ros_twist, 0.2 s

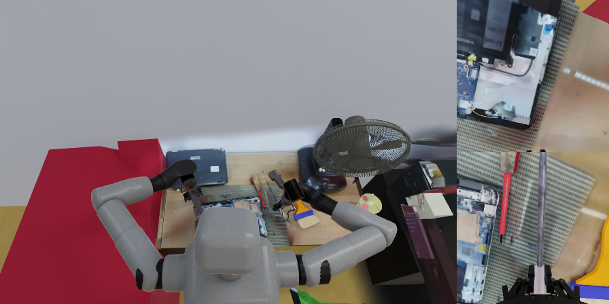R 339 -246 57, 12 5 -99, 36 -93 -1, 14. L 396 171 60, 0 0 -100, -37 93 0, 12. Camera -131 5 1293, 54 -1 -84, -2 -100 -1

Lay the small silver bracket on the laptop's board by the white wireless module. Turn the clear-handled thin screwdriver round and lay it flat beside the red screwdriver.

right_twist: {linear: {x: 0.013, y: 0.003, z: 0.011}, angular: {x: -0.01, y: -0.03, z: 0.34}}
right_gripper: {position: 0.000}
left_twist: {linear: {x: -0.037, y: -0.087, z: 0.014}, angular: {x: -0.01, y: 0.00, z: 0.02}}
left_gripper: {position: 0.000}
